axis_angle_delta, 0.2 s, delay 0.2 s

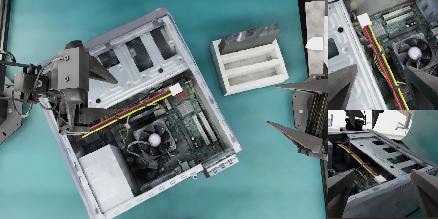R -37 -226 275, 23 97 4, 95 -24 19, 63. L -13 89 247, 4 -73 -68, -100 -5 0, 49. Camera -141 -4 795, 18 -1 -98, 0 -100 1

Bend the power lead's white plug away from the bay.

right position: -0.8 -0.7 0.4; rotation: -0.56 -0.49 -0.67 14.5
left position: -1.4 -4.8 -1.0; rotation: 0.90 -0.34 0.28 18.8; gripper: 4.0
